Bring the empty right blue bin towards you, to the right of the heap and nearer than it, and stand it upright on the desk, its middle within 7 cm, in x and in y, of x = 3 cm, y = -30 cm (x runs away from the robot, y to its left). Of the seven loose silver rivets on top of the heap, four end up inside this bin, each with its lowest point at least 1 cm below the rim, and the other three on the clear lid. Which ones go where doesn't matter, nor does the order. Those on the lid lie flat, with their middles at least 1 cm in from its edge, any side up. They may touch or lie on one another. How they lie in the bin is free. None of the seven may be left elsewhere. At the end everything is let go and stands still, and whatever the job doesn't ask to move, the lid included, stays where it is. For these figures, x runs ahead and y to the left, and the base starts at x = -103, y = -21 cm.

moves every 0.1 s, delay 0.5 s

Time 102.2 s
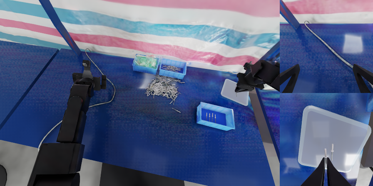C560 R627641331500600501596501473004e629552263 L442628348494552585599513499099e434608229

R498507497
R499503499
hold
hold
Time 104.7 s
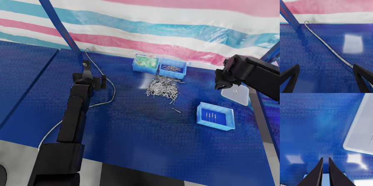C560 R595635332501600499595499470010e623557269 L442628348494552585599513499099e434608229

R454493507501496501500
R449493507501495502500
R455492506501497501500
R459492506
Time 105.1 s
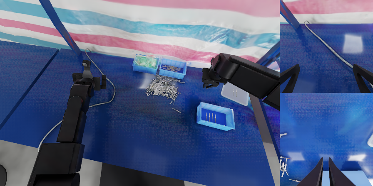C560 R584634333501600499596499471010e617560274 L442628348494552585599513499099e434608229

R457492506501497501500
R456492506501496501500
R459492507501497501500
R464493507e476494519
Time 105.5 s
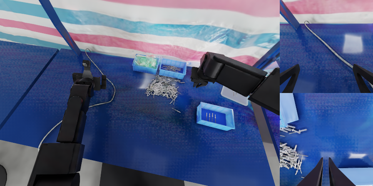C560 R568634334501600498596499472010e610562280 L442628348494552585599513499099e434608229

R469495506e478493518
R480495506
R485500505
R488503504
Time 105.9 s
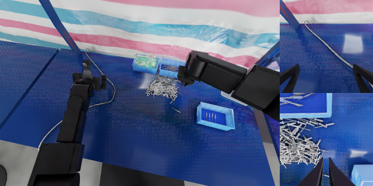C560 R552633335499600499597500474010e600564286 L442628348494552585599513499099e434608229

R492502503
R495505502
R499508502
R499508501
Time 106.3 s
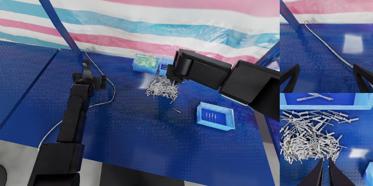C560 R542632336499600499597501475010e593564290 L442628348494552585599513499099e434608229

R497509498
R498508497
R499508498
R499508499
